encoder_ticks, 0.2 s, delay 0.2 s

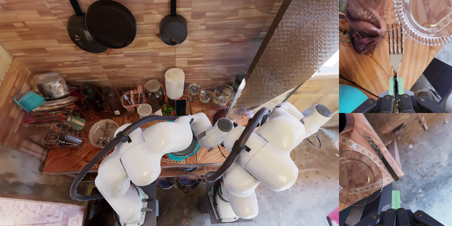R joints -91 -19 37 -145 15 129 -32, 252 -629 212, 0 0 -100, -52 -86 0, 0. L joints -46 15 -18 -122 12 147 -15, 277 -274 155, 11 -15 -98, -82 -57 0, 9. Camera -91 28 1210, 49 0 -87, -5 -100 -2
1010,1833,2465,393,2214,3517,1682,0,1530,2223,1839,662,2187,3719,1874,9

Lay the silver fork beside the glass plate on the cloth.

1010,1833,2465,393,2214,3517,1682,0,1426,2296,1913,737,2262,3701,1541,0
